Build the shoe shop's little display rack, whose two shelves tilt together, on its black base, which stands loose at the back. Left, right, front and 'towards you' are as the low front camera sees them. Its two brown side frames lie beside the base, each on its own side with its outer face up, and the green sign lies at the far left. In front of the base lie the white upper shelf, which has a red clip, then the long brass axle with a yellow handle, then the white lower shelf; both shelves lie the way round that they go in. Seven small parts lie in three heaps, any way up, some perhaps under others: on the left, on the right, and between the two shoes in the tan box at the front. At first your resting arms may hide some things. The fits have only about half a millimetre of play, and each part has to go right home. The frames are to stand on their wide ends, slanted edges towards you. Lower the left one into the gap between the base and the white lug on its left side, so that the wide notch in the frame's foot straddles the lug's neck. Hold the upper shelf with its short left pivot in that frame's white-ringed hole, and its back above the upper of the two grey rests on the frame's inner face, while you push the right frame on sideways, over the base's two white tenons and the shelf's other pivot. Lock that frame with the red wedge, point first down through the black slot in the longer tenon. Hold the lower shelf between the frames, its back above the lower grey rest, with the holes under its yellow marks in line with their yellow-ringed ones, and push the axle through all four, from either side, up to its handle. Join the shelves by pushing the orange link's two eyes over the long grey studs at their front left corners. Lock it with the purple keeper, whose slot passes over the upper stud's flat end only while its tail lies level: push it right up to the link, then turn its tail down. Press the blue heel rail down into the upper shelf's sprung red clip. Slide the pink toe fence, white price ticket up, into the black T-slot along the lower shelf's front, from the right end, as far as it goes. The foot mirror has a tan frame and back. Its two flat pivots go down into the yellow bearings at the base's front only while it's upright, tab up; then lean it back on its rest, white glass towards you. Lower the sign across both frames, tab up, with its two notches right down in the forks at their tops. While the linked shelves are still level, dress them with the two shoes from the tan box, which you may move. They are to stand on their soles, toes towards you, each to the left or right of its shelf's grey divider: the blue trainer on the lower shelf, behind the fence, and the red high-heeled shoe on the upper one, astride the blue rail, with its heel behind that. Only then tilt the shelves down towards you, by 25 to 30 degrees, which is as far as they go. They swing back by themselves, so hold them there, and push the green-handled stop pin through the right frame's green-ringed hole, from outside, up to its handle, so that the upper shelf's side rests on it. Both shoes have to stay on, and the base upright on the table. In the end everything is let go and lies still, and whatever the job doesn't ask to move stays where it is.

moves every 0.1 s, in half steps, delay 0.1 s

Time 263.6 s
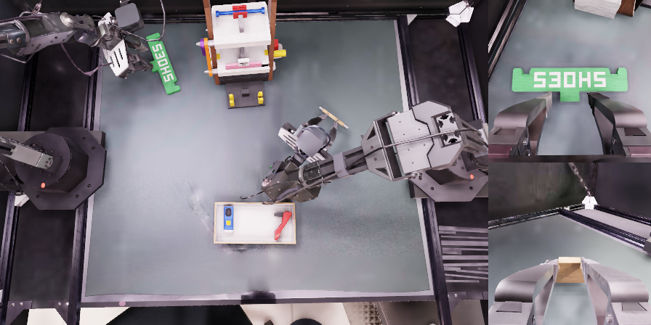C579 R552684315563511577423504563023 L436689356548586520462500592042

R489516494503498505490
R489508494
R491502495
R491500495
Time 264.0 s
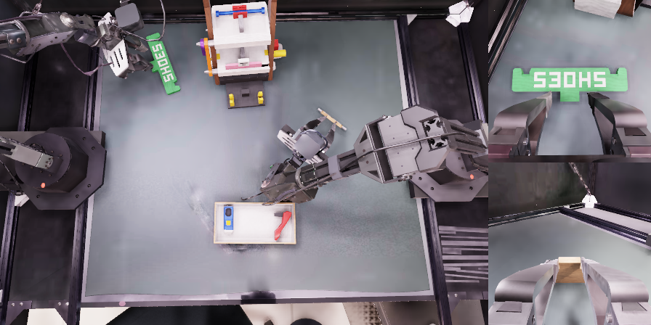C579 R552687315563510577423503563023 L436689356548586520462500592042

R491500495503496505490
R491500495
R491500495
R491500495
R493500496
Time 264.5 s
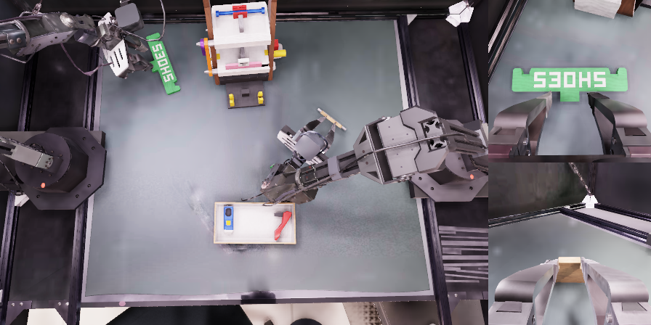C579 R551687315563510577422502563023 L436689356548586520462500592042

R495498496
R496498499
hold
hold
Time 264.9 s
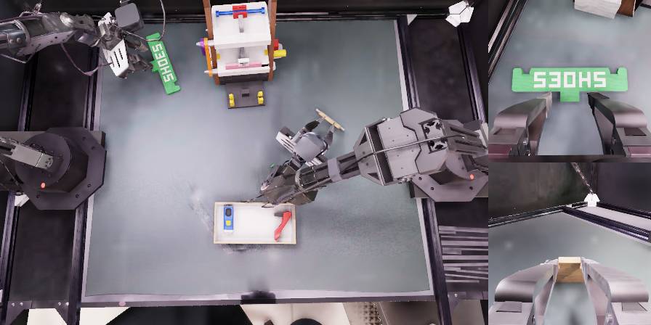C579 R551687314562510578422501562023 L436689356548586520462500592042

hold
hold
R502500501500502500515
R502500501500500500515
R502500501500500500512
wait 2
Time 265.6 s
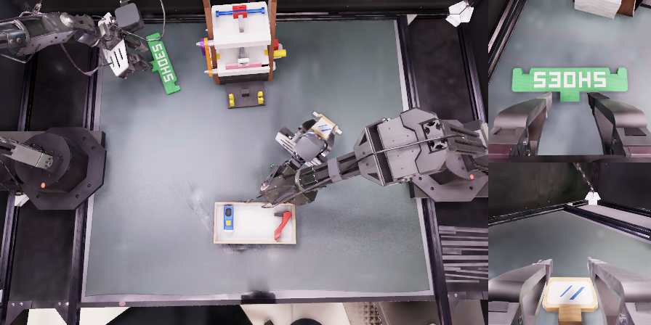C579 R550687314561511578421501562036 L436689356548586520462500592042

hold
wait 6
R496498494
R489498488
R477496473
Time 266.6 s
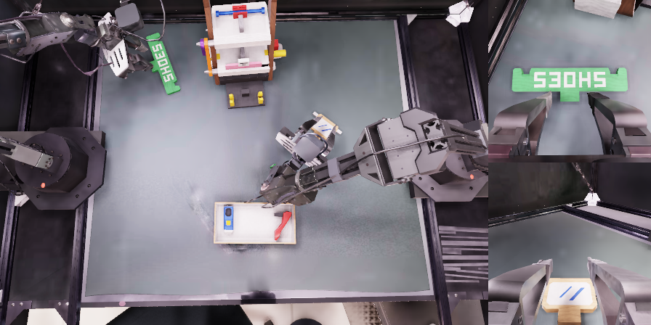C579 R550687314562511578422501562036 L436689356548586520462500592042

R465498461
R462500456495500503500
R463500458492500506500
R477502475478500514500
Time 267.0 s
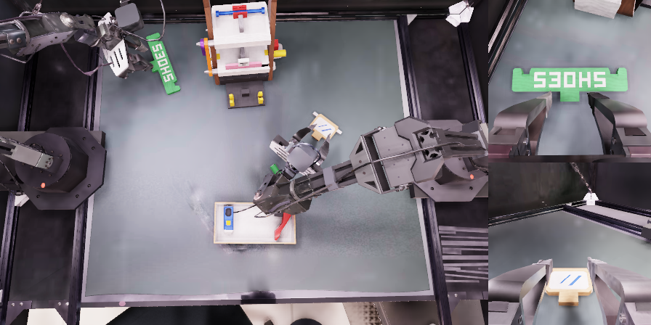C579 R546686308562511578422500562036 L436689356548586520462500592042

R487506487469500523500
R494504500457500534500
R500502506453500539500
R502502511451502538500
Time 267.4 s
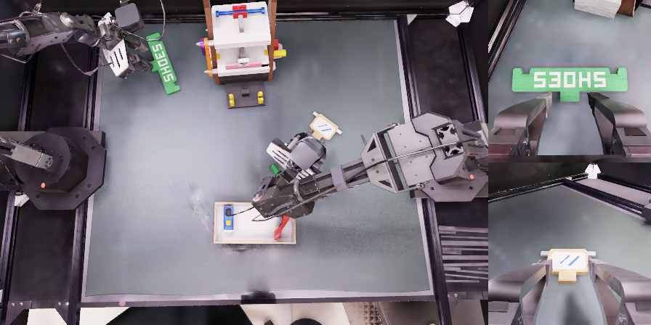C579 R544688305558534574421501561036 L436689356548586520462500592042

R504502514451502538500
R504504514453502539500
R504504512454500537500
R501502509465500528500
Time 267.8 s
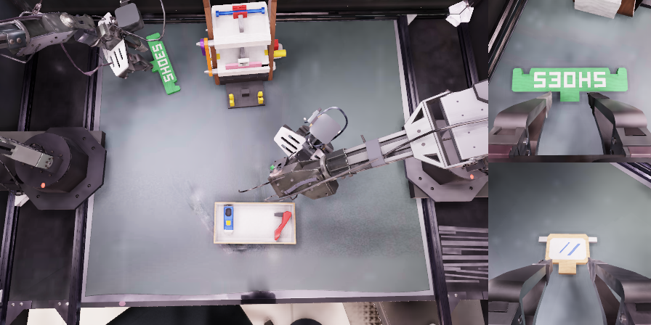C579 R545689306547565559421500562036 L436689356548586520462500592042

R499500508474500521500
R500500506485500512500
R497498503494500506500
R497498503
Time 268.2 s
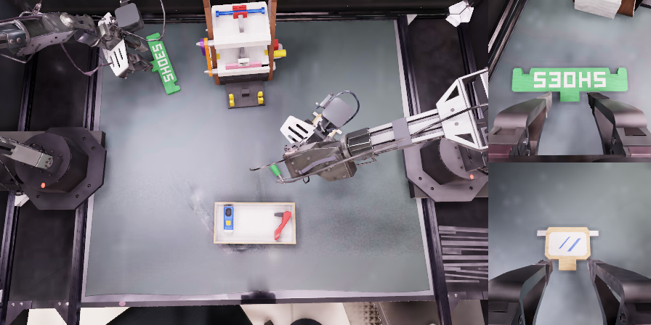C579 R545689307539578549421500562036 L436689356548586520462500592042

R499498504
R496498505
R496498505
R497496503
R499498504
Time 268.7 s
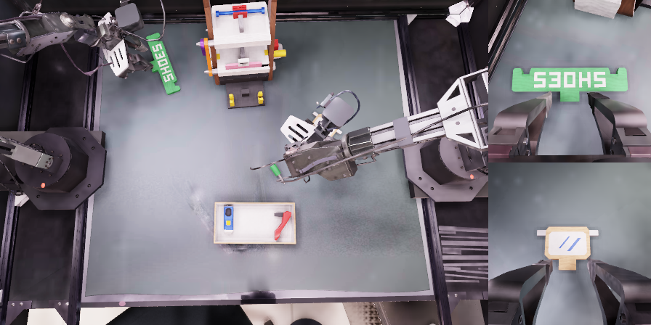C579 R545689307539578549422500562036 L436689356548586520462500592042

hold
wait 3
R500508500
R498516499
R500530500
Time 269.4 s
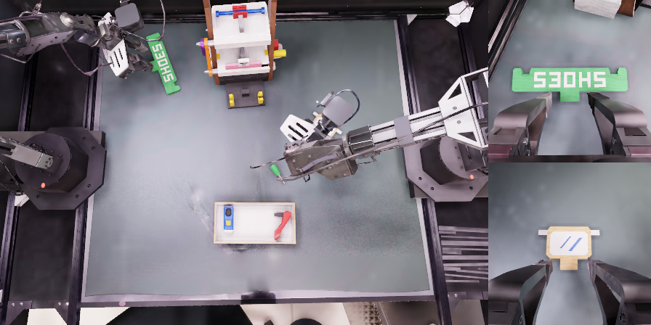C579 R545689307538579549421500562036 L436689356548586520462500592042

R502538501
R504540501
R506532502
R504528501
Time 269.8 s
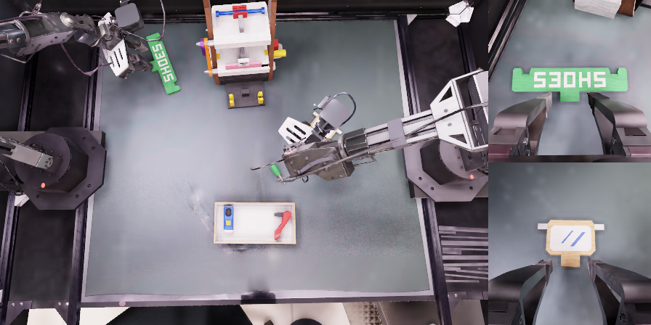C579 R544694307537579549421500561036 L436689356548586520462500592042

R504526499
R504526501
R506526500
R506520500
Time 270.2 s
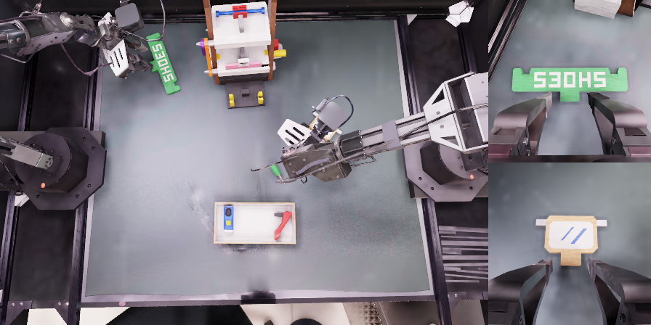C579 R544697307537579549421500561036 L436689356548586520462500592042

R506518500
R504518501
R506516502
R506512500
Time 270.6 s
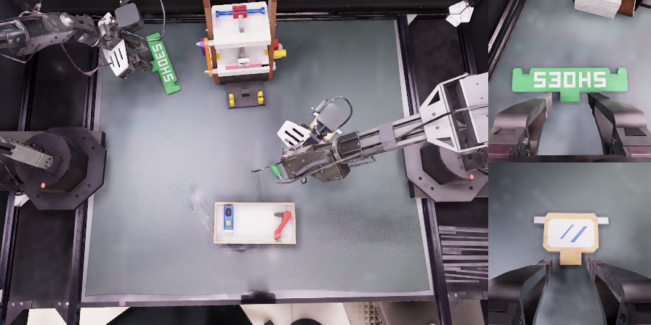C579 R544699307537579549421500561036 L436689356548586520462500592042

R506510500
R506508502
R506508502
R506508502
R504508499
